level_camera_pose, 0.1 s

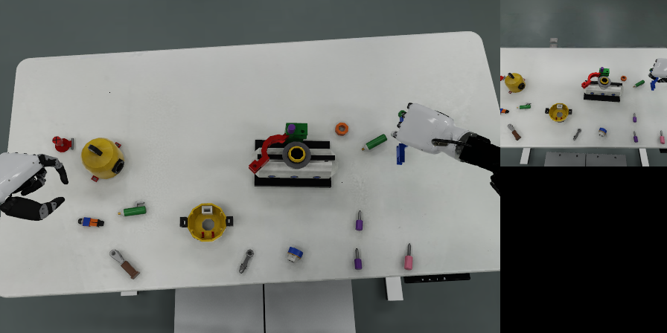R 337 884 333, 0 100 0, -82 0 57, 10, tips -41 132 185, -46 165 204, -49 122 151, -69 128 142, -89 134 133. L -320 740 190, 65 76 -1, 11 -9 99, 22, tips 37 99 198, 41 158 210, 44 111 155, 65 115 148, 87 119 142. Camera 959, 0 95 30, 100 0 0
R584721333500600500418500557010t500500500i500500500m500500500r500500500l500500500 L420685297565576499511491599022t500500500i500500500m500500500r500500500l500500500

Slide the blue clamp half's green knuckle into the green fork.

R581720332500600500415500553000t500499500i500501500 L420685297565576499511491599025
